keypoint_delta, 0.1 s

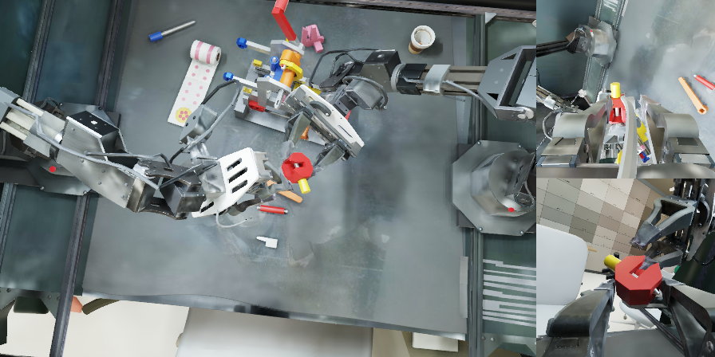R 50 649 143, -47 -33 -82, -74 -36 57, 42. L 18 618 99, 73 67 13, -63 74 -26, 29. Camera 919, 1 98 19, 100 -1 0

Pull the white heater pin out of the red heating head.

R497494501469483524532513477 L504493498508494504499499504
